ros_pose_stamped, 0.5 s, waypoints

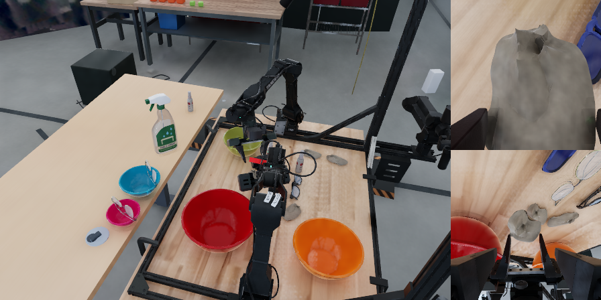R 111 -44 165, -31 55 -77, -88 -48 1, 72. L 79 16 115, 36 -62 -70, -87 -49 -1, 54. Camera -33 887 981, 21 -74 -64, -96 -27 0
right_pose: {position: {x: 0.1111, y: -0.0437, z: 0.1653}, orientation: {x: -0.810, y: 0.480, z: 0.293, w: 0.166}}
right_gripper: {position: 0.0723}
left_pose: {position: {x: 0.0792, y: 0.0155, z: 0.1146}, orientation: {x: 0.796, y: -0.467, z: 0.335, w: 0.191}}
left_gripper: {position: 0.0536}

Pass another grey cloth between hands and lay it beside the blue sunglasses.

right_pose: {position: {x: 0.2433, y: -0.0835, z: 0.1570}, orientation: {x: -0.673, y: 0.673, z: 0.215, w: 0.218}}
right_gripper: {position: 0.0736}
left_gripper: {position: 0.0466}
